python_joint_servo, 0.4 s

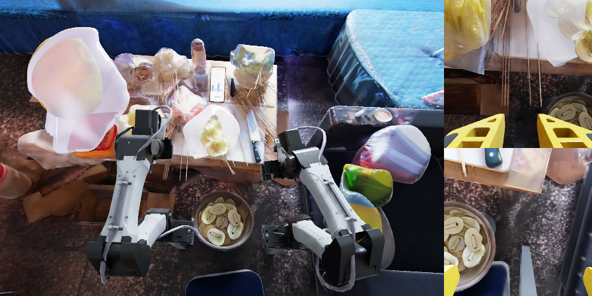R joints 15 62 48 -61 2 6, 206 -179 571, 26 4 -97, 16 -99 0, 94. L joints 2 59 62 -65 1 0, 236 236 656, 47 1 -88, 3 -100 1, 24. Camera -138 17 1363, 48 2 -88, 5 -100 0
right.servo_j([0.254, 1.086, 0.842, -1.067, 0.028, 0.100])
right.gripper.move(0.094)
left.servo_j([0.029, 1.022, 1.077, -1.143, 0.012, -0.003])
left.gripper.move(0.024)

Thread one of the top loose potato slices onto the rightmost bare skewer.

right.servo_j([0.406, 1.102, 0.681, -0.929, 0.049, 0.244])
right.gripper.move(0.080)
left.servo_j([-0.047, 0.949, 0.941, -1.076, -0.033, -0.088])
left.gripper.move(0.016)
